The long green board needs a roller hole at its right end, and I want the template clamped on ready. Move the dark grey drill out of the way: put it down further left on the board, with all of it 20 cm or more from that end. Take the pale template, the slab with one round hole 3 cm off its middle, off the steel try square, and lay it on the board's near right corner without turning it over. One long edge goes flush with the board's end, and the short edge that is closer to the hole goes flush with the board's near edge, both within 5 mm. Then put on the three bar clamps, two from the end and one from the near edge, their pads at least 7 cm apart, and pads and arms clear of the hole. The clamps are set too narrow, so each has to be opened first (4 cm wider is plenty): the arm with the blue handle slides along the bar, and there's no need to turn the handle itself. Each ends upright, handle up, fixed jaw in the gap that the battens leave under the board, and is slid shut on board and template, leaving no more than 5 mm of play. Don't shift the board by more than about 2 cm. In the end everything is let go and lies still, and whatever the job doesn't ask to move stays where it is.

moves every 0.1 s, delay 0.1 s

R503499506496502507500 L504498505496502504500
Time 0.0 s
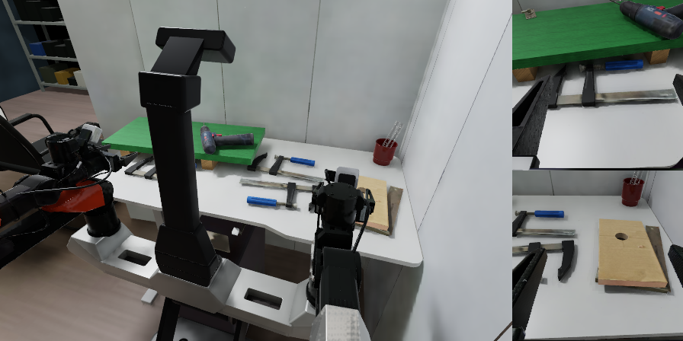C533 R553600385536508593593494465094 L399602439532511594594506467095

R507497512493505514500 L508495510493503508500
R509494517490507516500 L511491514489505511500
R509491520490507516500 L510491517488504511500
R511490524489508515500 L512489521487504510500
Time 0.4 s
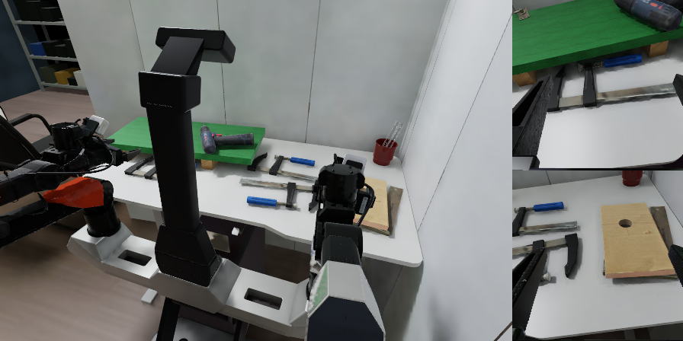C533 R555598390539525589590510458094 L402598443536523590590515460095

R511490528488508515500 L512490524486504510500
R513491532488510514500 L512490528486503510500
R511491536489508513500 L515492529487505509500
R506495525492504508500 L514497519490506506500
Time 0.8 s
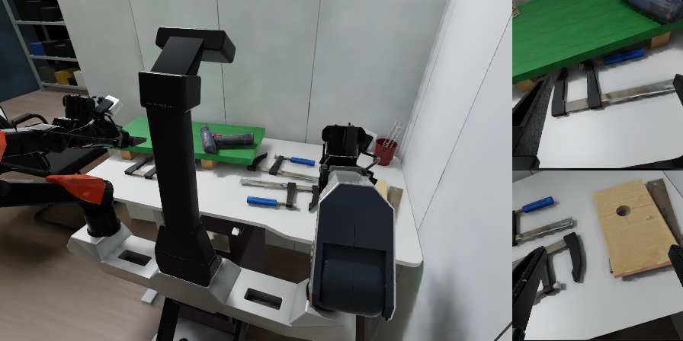C533 R559595401542546578581520445094 L408593451539540583585520451095

R509497524494507508500 L510499521491504506500
R512498528494511511500 L513496525491506507500
R510498524495508507500 L510496521493504505500
R511501525495509507500 L512500522492505506500
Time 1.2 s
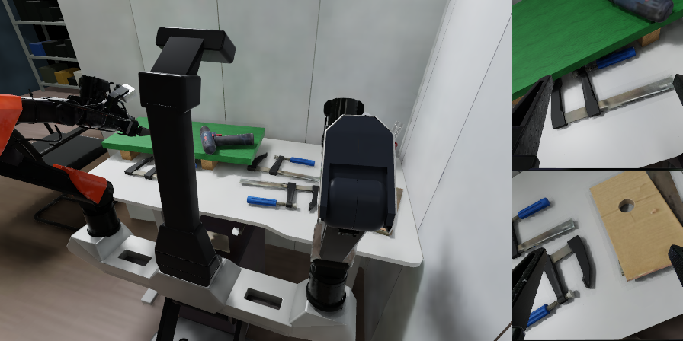C533 R563594411543557570573524436094 L412590459541550576579522443095

R513502528495512510500 L516500524492508507500
R510501524496508507500 L513500520494505504500
R511504522496510507500 L514503520493505505500
R515505526496514509500 L518503522493509506500
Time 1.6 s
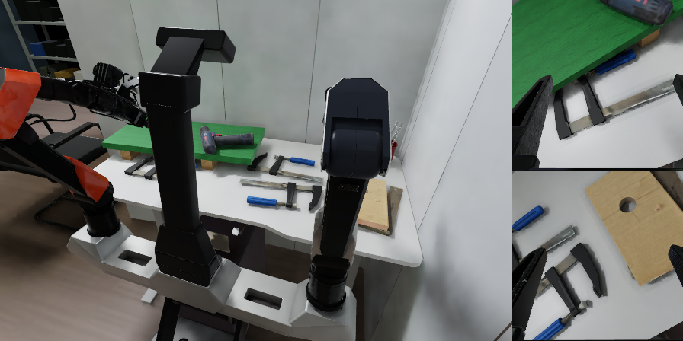C533 R566595418545566561560529425094 L417590465542559569572523435095

R518509535495516509500 L524502529493511507500
R519512534495517509500 L524507529491511507500
R519514533496517509500 L525509528491512506500
R519515532496518508500 L525510528492512506500
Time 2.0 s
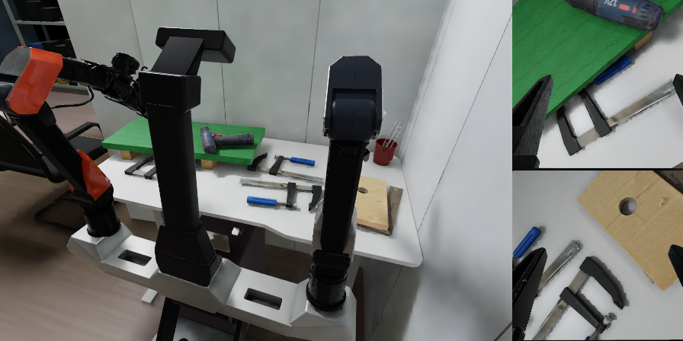C533 R573599431547575546537531412094 L426589475547567557558524422095

R513510520497511504500 L516510519494507504500
R513512520497510503500 L517512518494507504500
R516515522497515504500 L521512520493509504500
R514514521497512503500 L518509518495507503500
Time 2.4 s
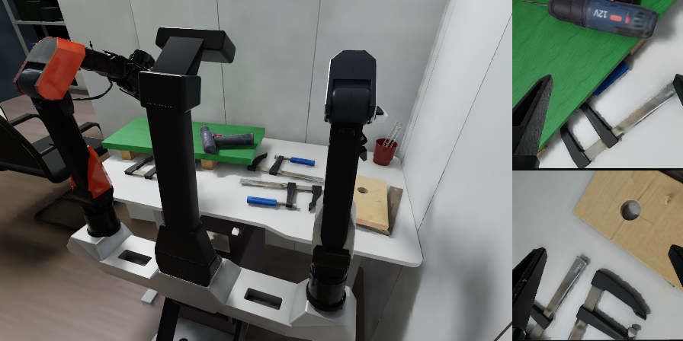C533 R578603439549580535517530406094 L433591482550573546547522414095

R513520519496511503500 L518515518494507503500
R515520520497514503500 L520517519493509504500
R514518519497512503500 L518514519494507503500
R514524516495511503500 L518519518493506503500
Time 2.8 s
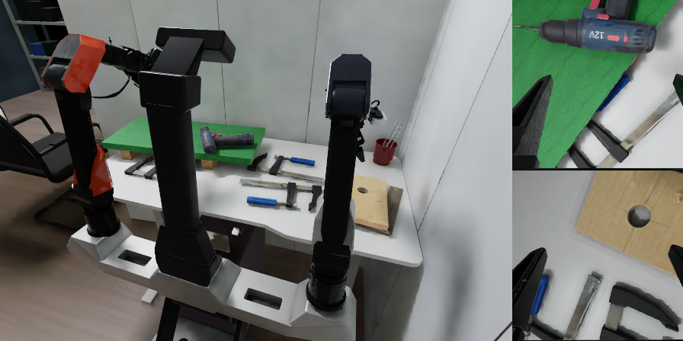C533 R582611446550584522501525403094 L440595489551578536537519409095

R515526517496513502500 L520521519493508504500
R515526518496512501500 L520520519493507503500
R513532514493510502500 L517524518492505503500
R513533513493510501500 L516526517492505504500
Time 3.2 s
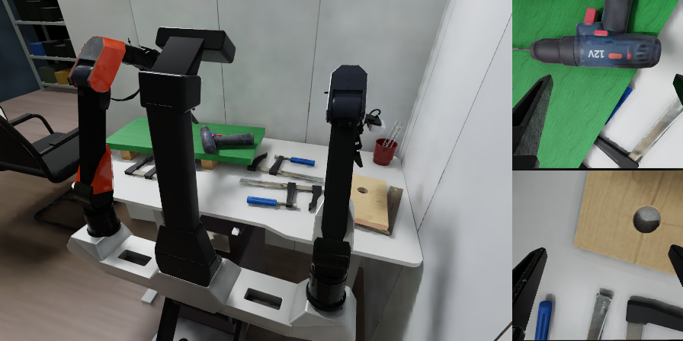C533 R586620452549587509485518403094 L447600494551582526527513405095

R513534512493510501500 L515526516493505503500
R509525509495507501500 L511521512494503502500
R507521505496504501500 L507519510494501502500
R506517503496503500500 L506516509495501502500
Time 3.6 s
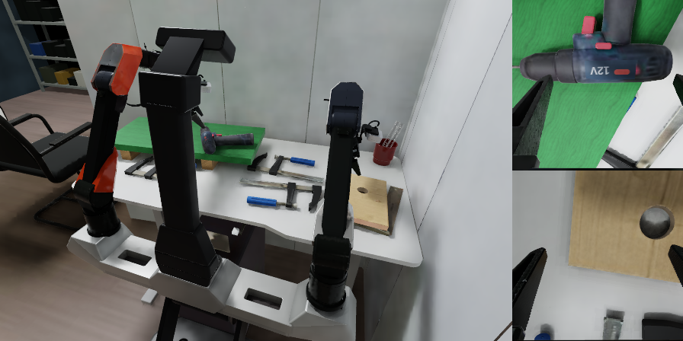C533 R589631455548588497476510404094 L451606499549586517522507403095

R505518502496503500500 L506515508496501502500
R504518501496502500500 L505515506496501502500
R504514500497502500500 L503513505497501501500
R504509501498502500500 L502511505
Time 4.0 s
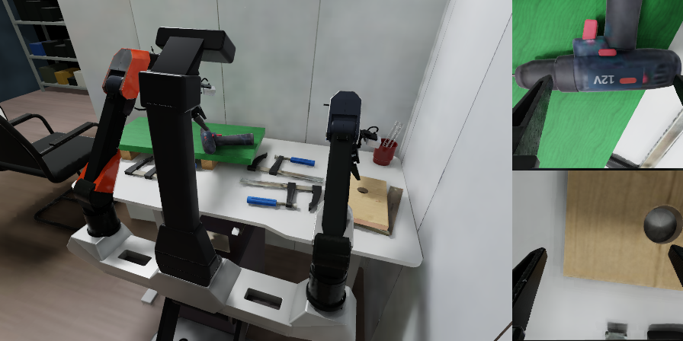C533 R590637455547588491473504404094 L453610501547587513520504402095

R503508501498502500500 L502509504498500501500
R503508501 L502507504
R503509500498501500500 L502507504498500501500
R503508500498501500500 L502508503497500501500
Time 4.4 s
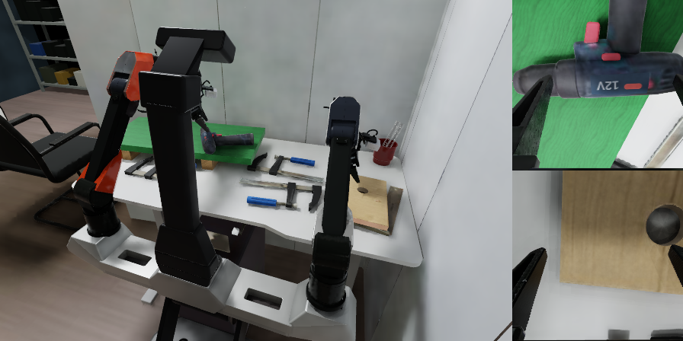C533 R590640456546588488472502404094 L453612502547588511520502402095

R503506501 L501507503
R503504500 L500506502
R503501500 L500503501
R503500500 L500502501
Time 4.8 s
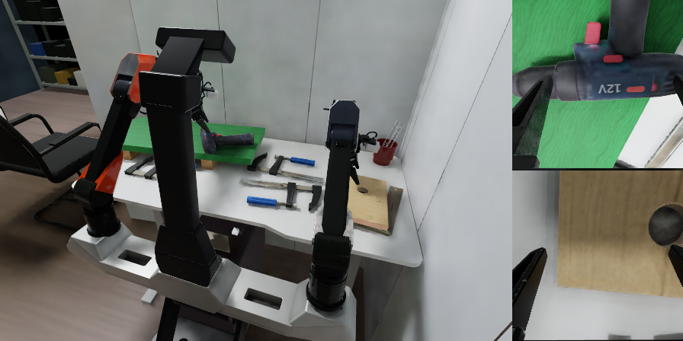C533 R591641456546588487472500404094 L454613503546588510520501402095

R503500500 L500502501
R503500500 L500502501
hold
hold
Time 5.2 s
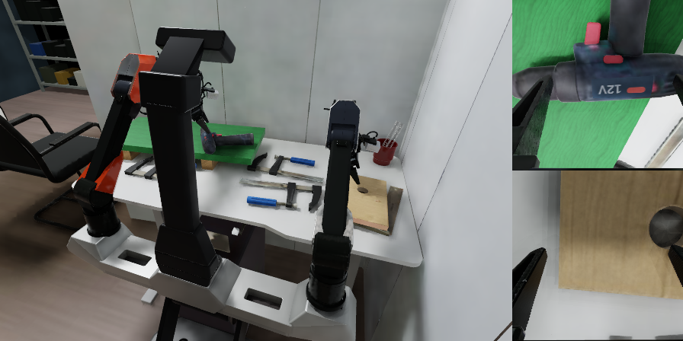C533 R591641456546588487472501404094 L454614503546588510520500402095

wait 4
R506506499 L504508500
R511512498500501500500 L509517501
R512515495 L513527500
R510515496 L515531500499499501500
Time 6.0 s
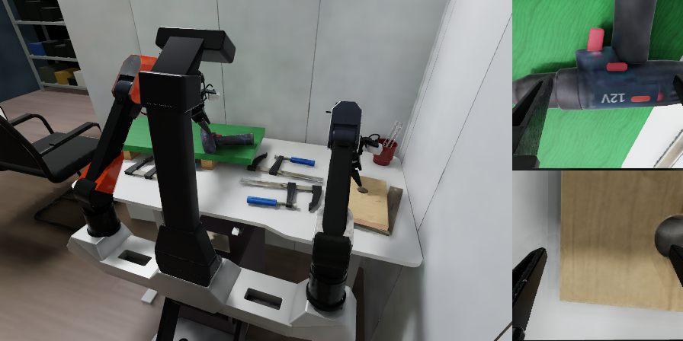C533 R595645455546588487470502405094 L457618504547588511520501402095

R505514497 L513530499
R503512498 L511526499
R502511499 L508519499
R502511498 L506515500
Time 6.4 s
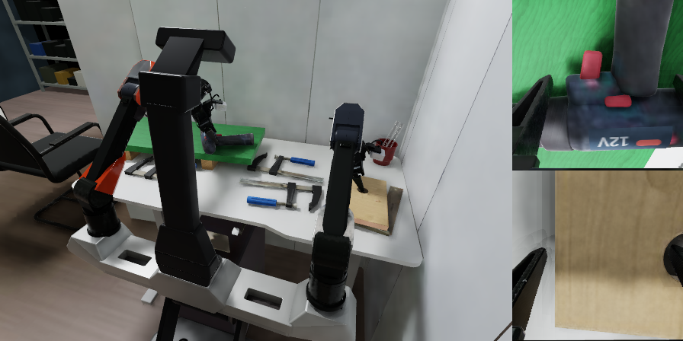C533 R597649455547587487470501405094 L461627504547588510521501402095

R501508499499500500460 L503509499499500501460
R499504499499500501460 L501505499499500501460
R499502501500500501460 L500502499500500501460
R499502501500500500460 L500502499500500500460
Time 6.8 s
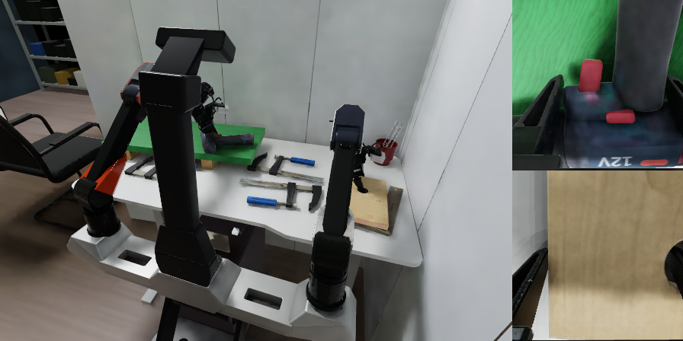C533 R597651454546587485470500405088 L462629505547588510521500402078

R499502501500500500460 L500502499500500500460
R499502501 L500502499500500501460
R499502501 L500502499
hold
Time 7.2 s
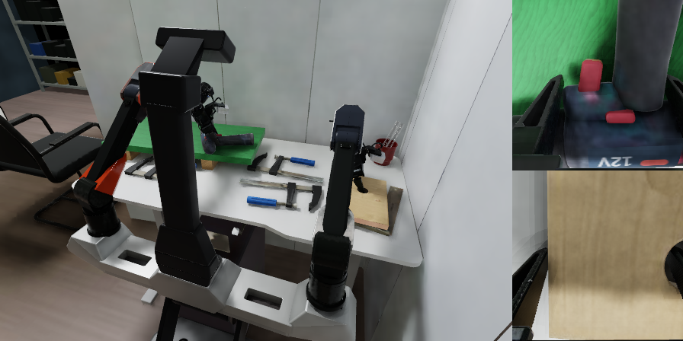C533 R597651454546587485470500405088 L462629505547588510521501402078

R499494500 L499495499
R499487499 L498488499
R496479497500498500490 L497479501
R493472496500496500490 L495472502
R488466494500491499490 L493464508502500497490
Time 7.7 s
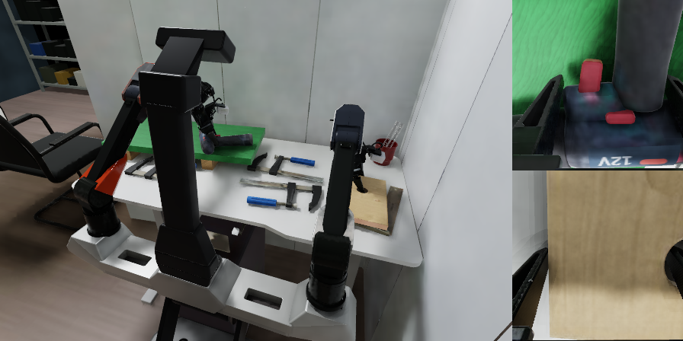C533 R596649453545588485471499404086 L460629502541591505521496402078

R483465494501487499460 L492457515505500495490
R486474495500491499460 L496462516507500494490
R493483496500497499460 L500472513507499494490
R499491498500499499460 L503480507505500495490
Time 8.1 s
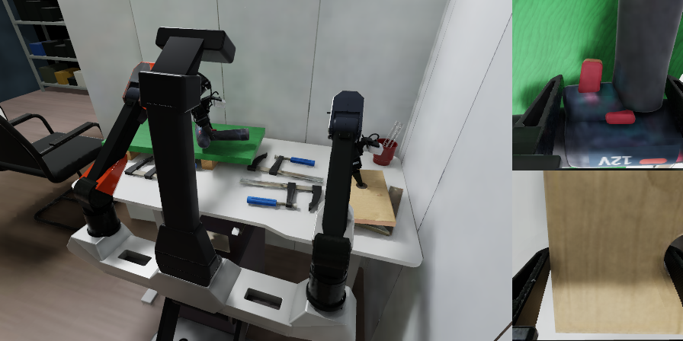C533 R592642453546588492481501402085 L457623505541591506521496402078

R500492497 L504480505505500495490
R500491498 L504480505505501495490
R501490498 L504479505505501495490
R501491499 L504480505505500496490
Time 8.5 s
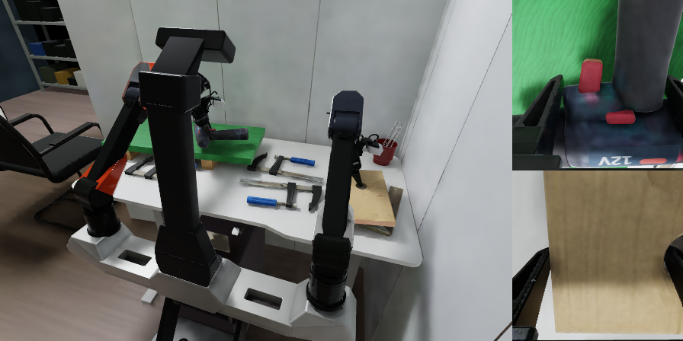C533 R591641452546588491481500402084 L457622505543590506521497402078

R501494500 L502486504504500497490
R500498499 L501493502
hold
hold
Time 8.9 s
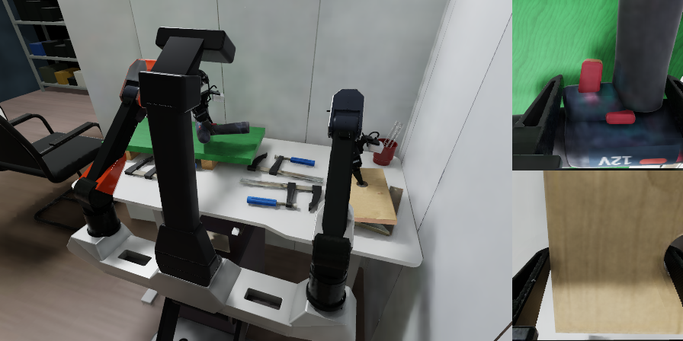C533 R591640452547588492482500402084 L458618506545589509520500402078

hold
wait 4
R491496501499494500490 L492500505500494500490
R482493502499488501490 L484500509500487500490
R472489503500483501490 L477499511500483500490
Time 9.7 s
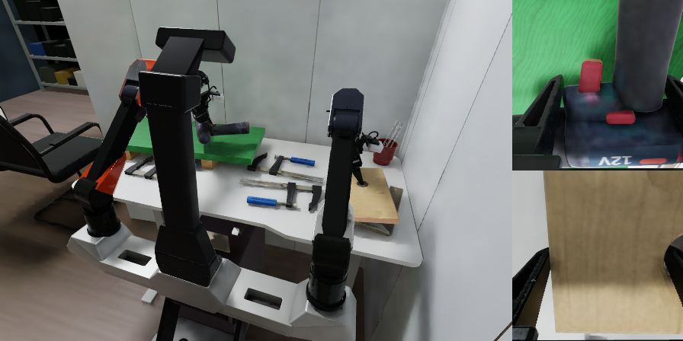C533 R589639452548588494489499401084 L457619506545589511527499404078

R467488505500481502490 L471497514501481501490
R465488503499480502490 L470496515502480501490
R466489504500480502490 L471496514502480500490
R467490504500481502490 L472496513501480500490
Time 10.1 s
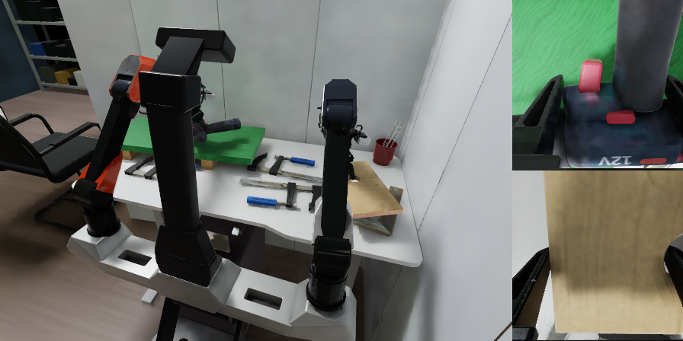C533 R577634453546589506517498402084 L446619511540589523552499415078

R467490504500481502490 L472496514501481500490
R467491504500480501490 L472496516502481500490
R467491504500480501490 L471497516502480501490
R468492504501480501490 L471497515502479501490
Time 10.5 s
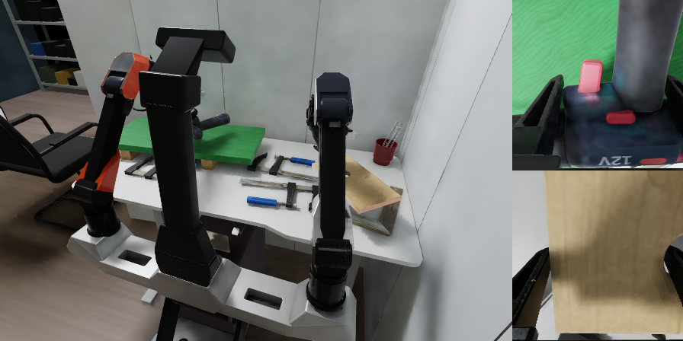C533 R565631455541589517544497410084 L436619516532589532573498432078

R468493505501480501490 L472497515502480501490
R469493504501480501490 L472497516502481501490
R468493505501480501490 L471497516502480501490
R469493505501481501490 L470498517502480501490
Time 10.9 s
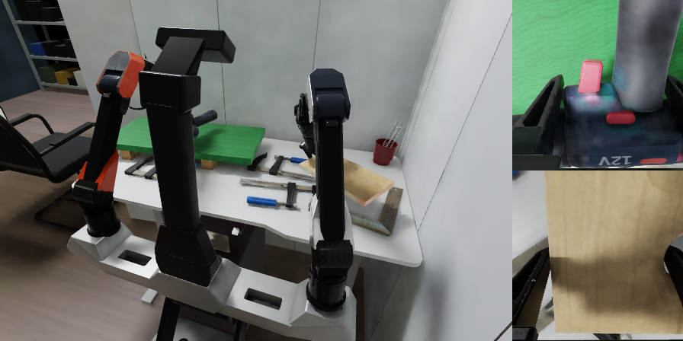C533 R554628455534590527567497426084 L426619521522589539589499454078

R468493506502480501490 L470499517502480501490
R468493506502480501490 L475507515502484501490
R468493505502480501490 L480514513502488501490
R468493506502480501490 L487520508501493501490
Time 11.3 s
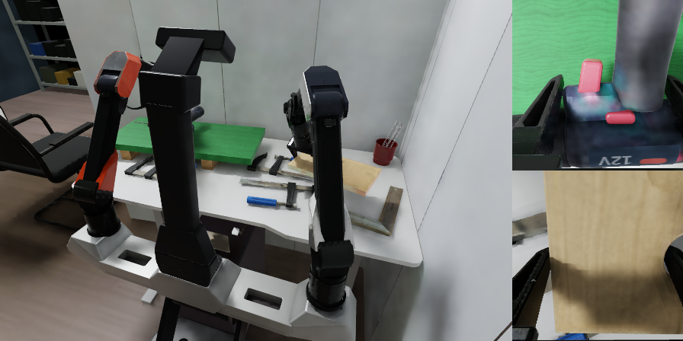C533 R542626457525590535585497448084 L418620526513588545596499474078

R467493507502481501490 L491523504500497502490
R466494508502481501490 L494522503
R465494508502480501490 L494521504
R465493510502480501490 L495513504501498501518
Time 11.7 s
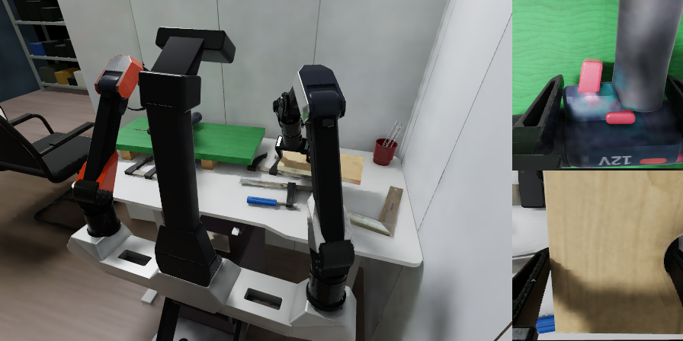C533 R530625457514591540596497473084 L417628526513589544597498475078

R464492511503480501490 L495506503501498502518
R463493511503480502490 L495503502500499502515
R462496510502480502490 L494513495495499503500
R462497511502480501490 L493513491494498503500
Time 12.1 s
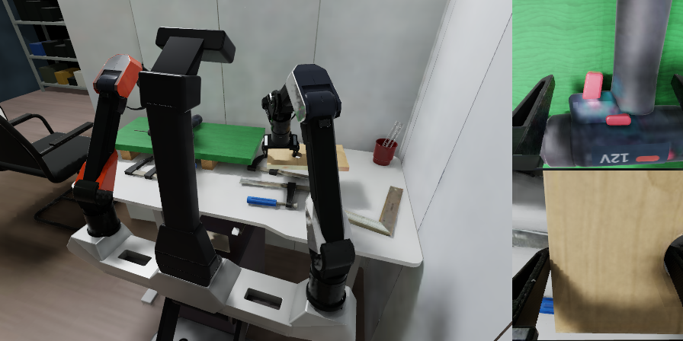C533 R517623460502590543600497501084 L417623529514585550597499475092

R461498511502480501490 L492509487494498503500
R460498512502480502490 L492495483495499502500
R459498512501480502490 L492484480496499502500
R459498512502481502490 L492477480498499502500
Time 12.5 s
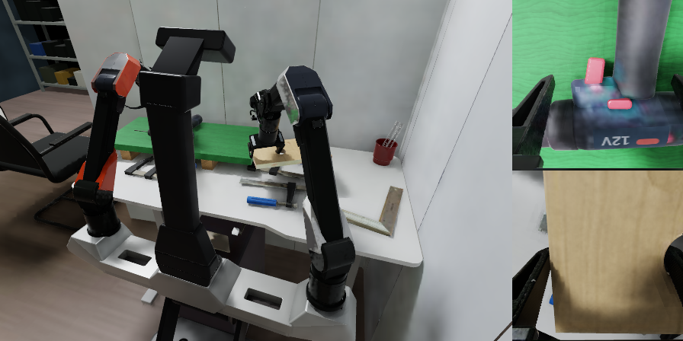C533 R504623462490591541596498529084 L415620524513587547597499476092

R458498513502481502490 L493475480
R458497512502480502490 L494487486
R458497513502480502490 L496498493
R458497513503480503490 L496508497497499502500
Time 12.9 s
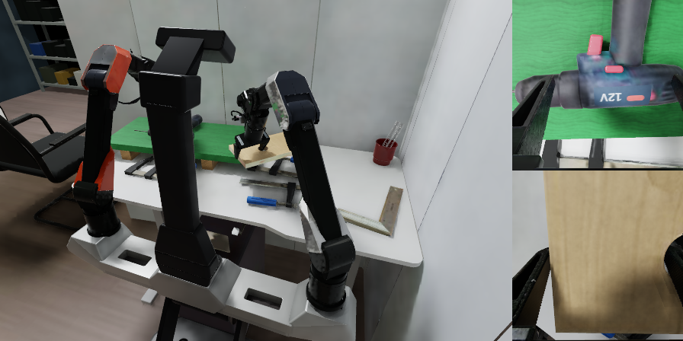C533 R490624464479591536584498554084 L415611520513586549597499476092

R457497513503480503490 L496512497496499502500
R463503513502483503490 L496512497496500502500
R467509515502487503490 L496511497496500502500
R478513514502493502490 L497509498497499501500
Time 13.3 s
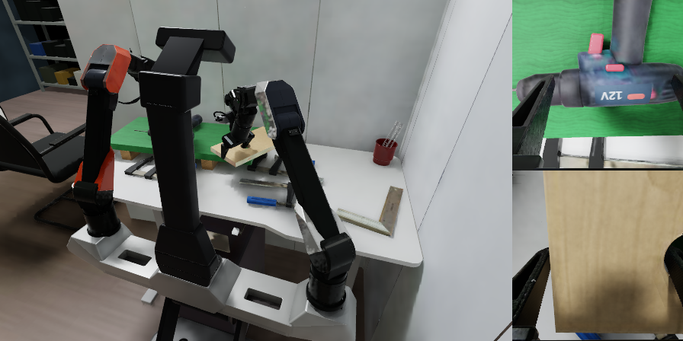C533 R477626468470591530569499573084 L414612519512587547597499476092

R485514512502496502490 L499506499
R488512510502497502490 L499503499
R488510510503498503490 L500502499
R490505508503498503514 L500502499
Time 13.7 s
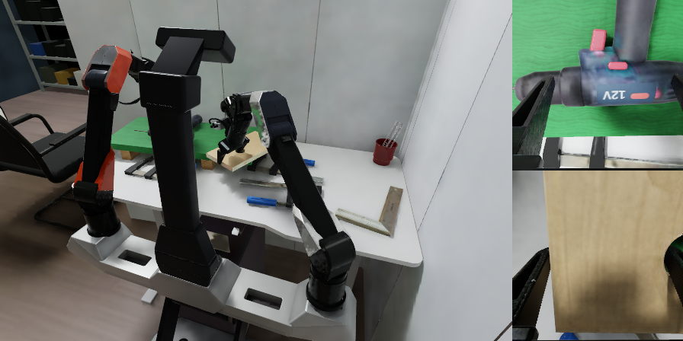C533 R474633470470591528566499575084 L414613519512588547597500477092

R492499505502499503512
R493497504502499503510
R495502500
R496505499
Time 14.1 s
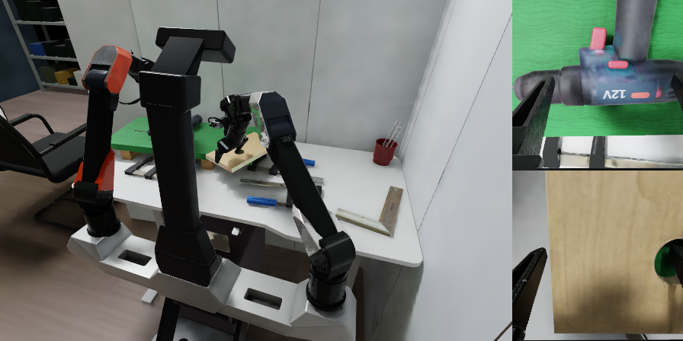C533 R473630472468589532566497575094 L414614519512588546597500477092

R497506498
R497505499
R498504499 L507499495500502500489
R498503499 L514498491500504501489
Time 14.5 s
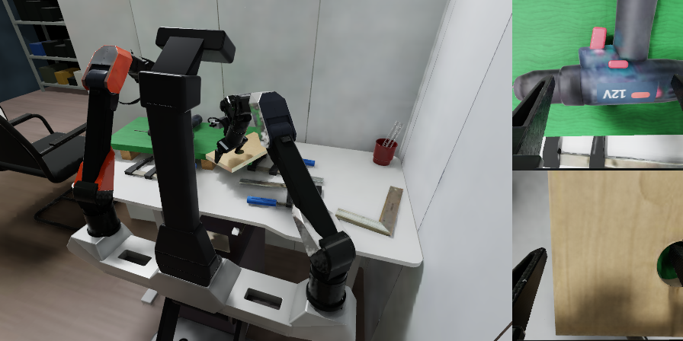C533 R473631472467589531565498576094 L413614519511588546597500477090

R501495498 L524496485501507501492
R502488497 L534493481502509500500
R503486497 L530493482502508500500
R505482498501501501500 L530492482503508500500
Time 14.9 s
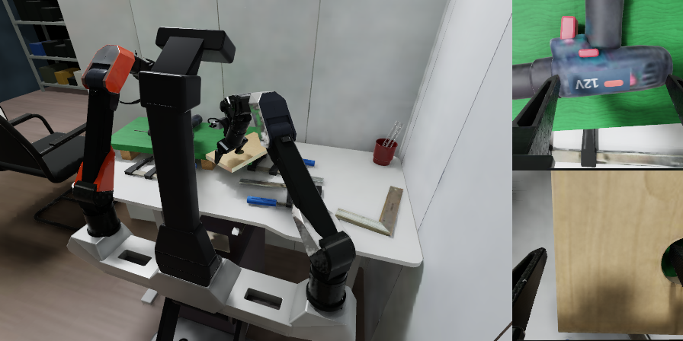C533 R473630471467590530565499576094 L423614513514588545595501468083

R507481497502502501500 L532493481503509499500
R509481497502503501500 L534493479502510499500
R515485495504506502500 L535495479502510499500
R521488494506509503500 L536497480502509499500
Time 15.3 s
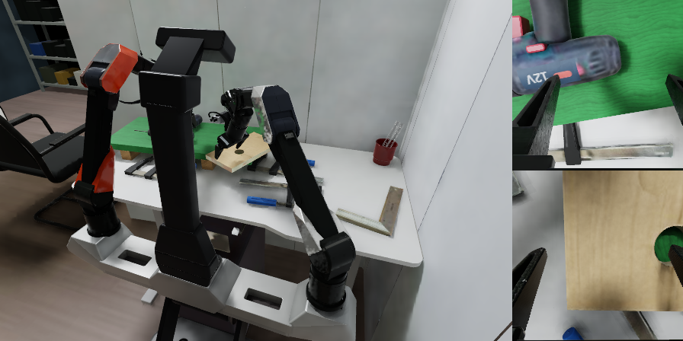C533 R474624470465587534567498574094 L434613506519587545591502458083

R526491492505510502500 L535499480502509499500
R526491492506511503500 L536501481502510499500
R526492492506511504500 L536503482501509499500
R526492491506510503500 L535504482501509499500
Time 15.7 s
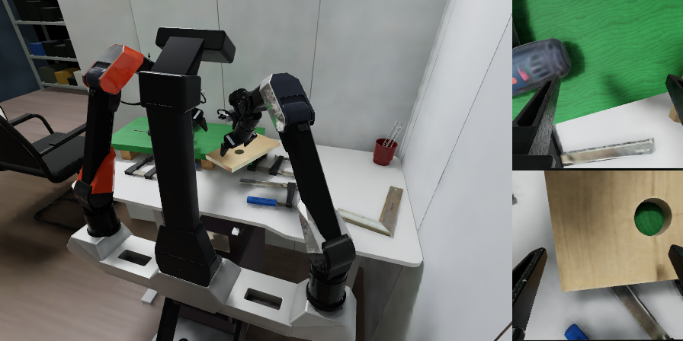C533 R482621466466583545577496564094 L447614499525586544586502448083

R528492493506511503476 L536507483501509499500
R528494493506512503476 L536511483500509499500
R528494494506511503486 L535512484500509499500
R528495494507511504500 L535513484500509499500
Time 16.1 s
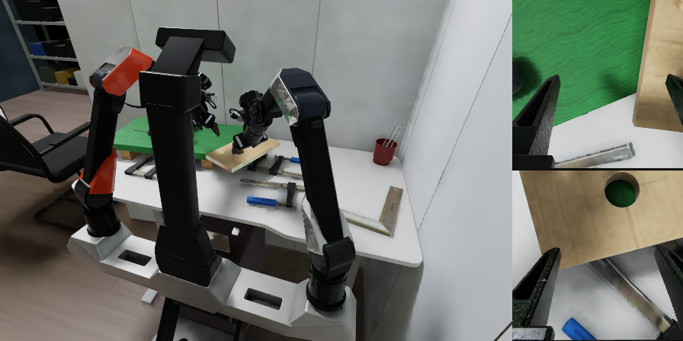C533 R491619464470577556585496552071 L460616493531585542579501439083

R530496495507512504500 L536513484500509499500
R530497495506511503500 L535513484500508499500
R532497495506512503500 L522509490500505499500
R532497496507512504500 L510503496
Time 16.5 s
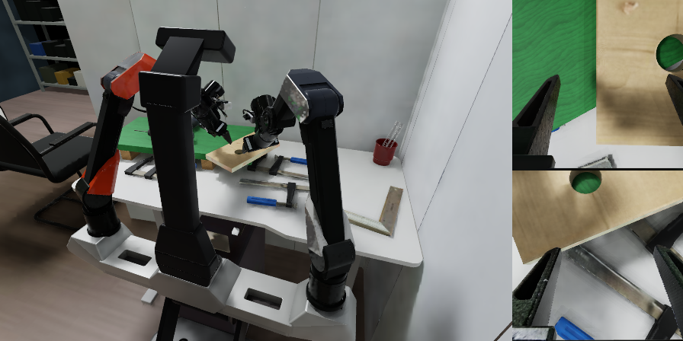C533 R501617463474569567592497539071 L471621487536585539573500432083

R529498496506511503500 L503499499
R519499497503507501500 L502498500
R515499498503505501500 L502498500
R515497499504506502500 L501499500
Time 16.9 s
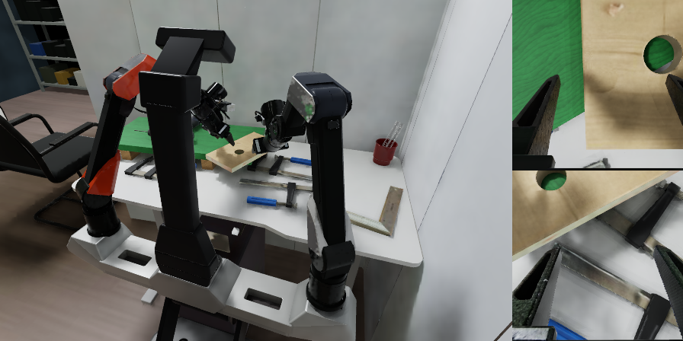C533 R508617461479564574595498530071 L472621487536585539573500431083

R517498498503506502500
R514498498502505501500
R513498499502505501500
R512498499503504501500
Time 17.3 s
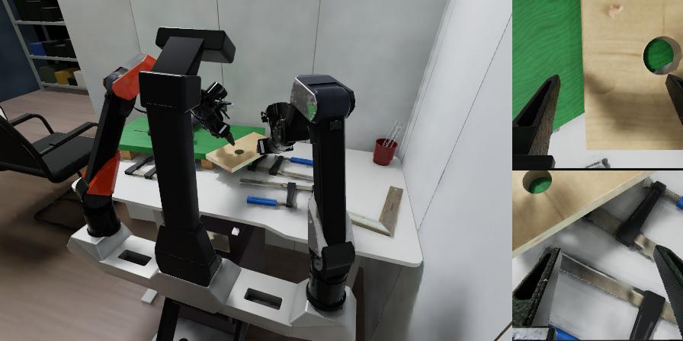C533 R512617461482562577597500524071 L472621487537585539573500431083

R513498499503504501500
R512498499502505501500
R509498500501504500500
R506498500
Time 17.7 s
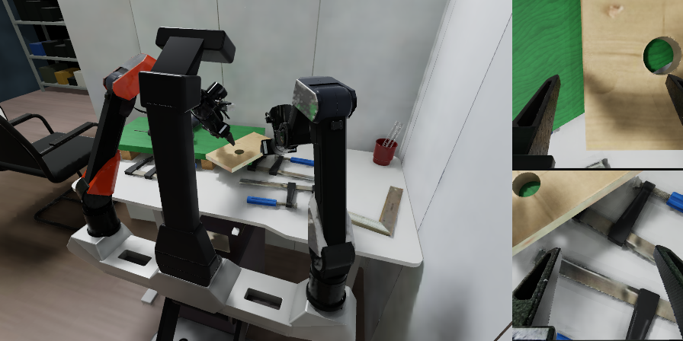C533 R514617460484560579598500520071 L472621487537585539573500431083

R505498500
R504498500
R504498500
R504498500
R503499500
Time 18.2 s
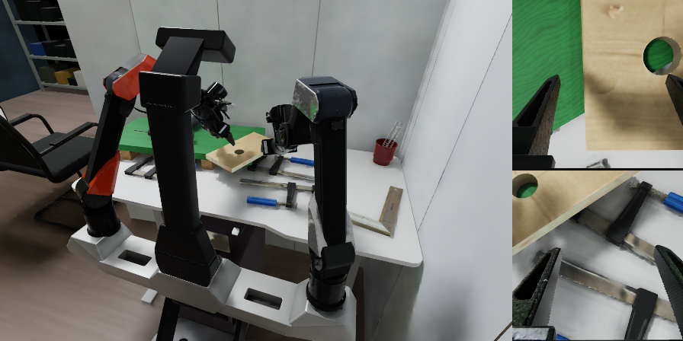C533 R515616460485559579598500519071 L472621487537585539573500431083

R502500500
hold
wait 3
L504506502
L507512505
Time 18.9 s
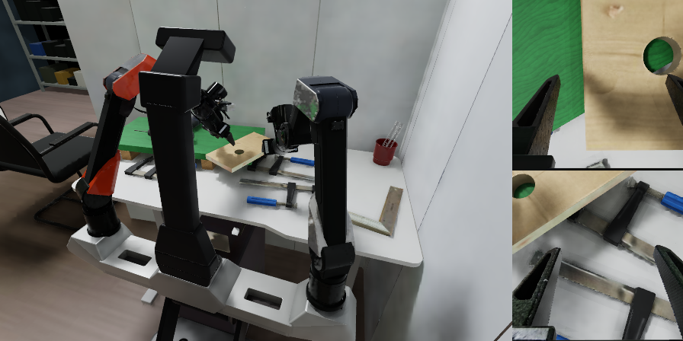C533 R516617460485559579598500519071 L472621487537584539573500431083

L509519506
L510523507500500500500
L509522507
L506521506
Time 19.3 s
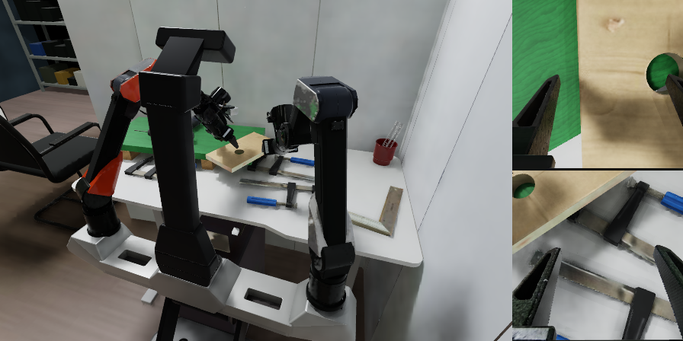C533 R516617460485559579598500519071 L476627490538583540573500431083

L503517504
L502514503
L501508501500500500460
L501504500500500500460
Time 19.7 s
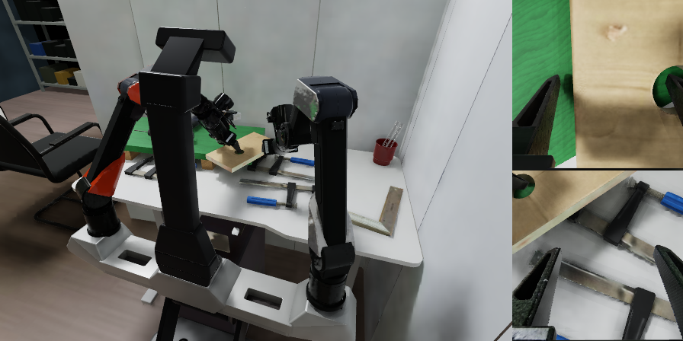C533 R516617460485559579598500519071 L477632491538584540573499431070

L500502499500500501460
L500501500500500500460
L499502501500499500460
L499501501500499500460
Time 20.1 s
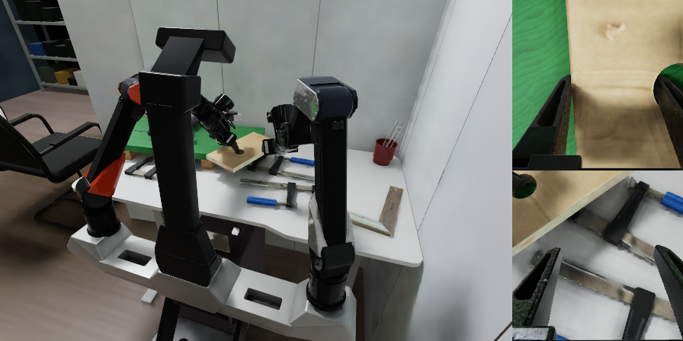C533 R516617460485559579598500519071 L477632491538584539572500431063

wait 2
L498499508500493500490
L497497515500486500490
L497497520500482501490
L498497523501481500490
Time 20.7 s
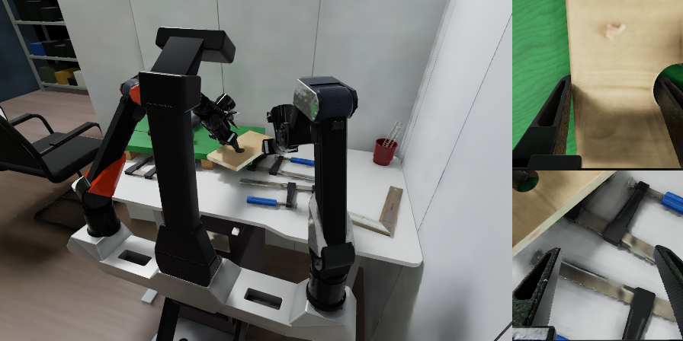C533 R516617460485559579598500519071 L476632495530585544583500444063

L498497523501482500490
L498497522501483500490
L499498516501489499490
L499498515501492499490
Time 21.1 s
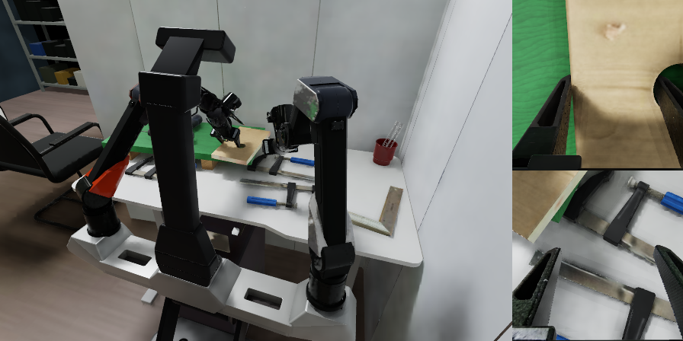C533 R516617460485559579598500519071 L475632501520584550593500463063

L498498513501492500490
L498498514501491500490
L498498513501492499490
L499498510501495499490
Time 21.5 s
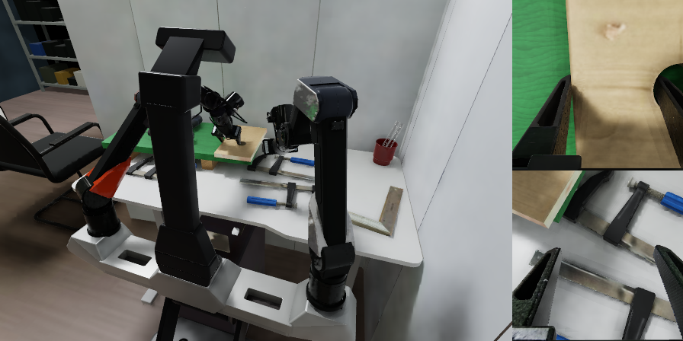C533 R516617460485559579598500519071 L475632504514585551596500473063

L498499510501497500490
L498500510
L497501510
L497501508
